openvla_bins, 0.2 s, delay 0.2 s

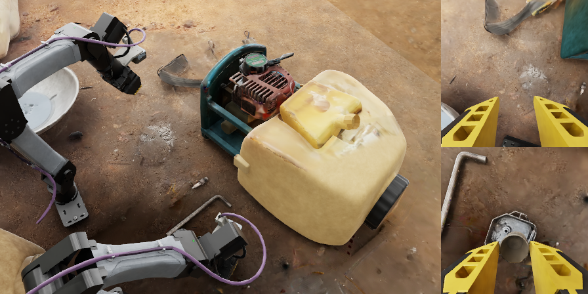R -3 276 961, 21 25 95, 87 39 -30, 42. L -266 -182 1117, 25 29 92, 78 51 -37, 47. Camera 986, 0 -60 -80

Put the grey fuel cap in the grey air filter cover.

128 128 128 128 128 128 149 128 128 128 128 128 128 129
